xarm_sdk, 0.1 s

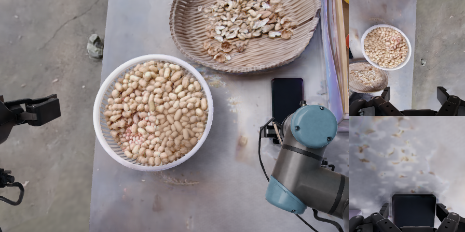R 407 -199 8, 16 0 -99, 0 100 0, 88. L 372 268 426, 48 -1 -88, -1 100 -2, 88. Camera 197 -59 1021, 24 14 -96, 3 -99 -14
right.set_servo_cartesian([407.0, -199.2, 8.1, 179.8, 9.3, 179.9])
right.set_gripper_position(850)
left.set_servo_cartesian([372.1, 267.9, 426.3, -178.9, 28.7, -179.1])
left.set_gripper_position(850)

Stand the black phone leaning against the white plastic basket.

right.set_servo_cartesian([461.6, -197.4, 15.7, 179.9, 1.0, 179.9])
